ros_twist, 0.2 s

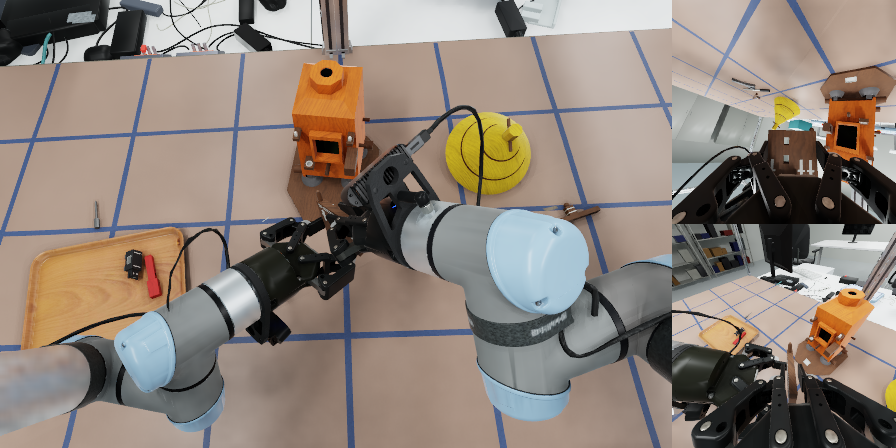R 430 -4 261, 50 53 -68, 70 -71 -4, 22. L 424 -3 211, 60 -71 -37, 68 69 -22, 72. Camera 166 -19 798, 42 4 -91, -3 -100 -5

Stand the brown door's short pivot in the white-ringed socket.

right_twist: {linear: {x: -0.023, y: -0.061, z: 0.029}, angular: {x: -0.02, y: 0.02, z: -0.04}}
right_gripper: {position: 0.022}
left_twist: {linear: {x: 0.000, y: 0.000, z: 0.000}, angular: {x: 0.00, y: 0.00, z: 0.00}}
left_gripper: {position: 0.032}
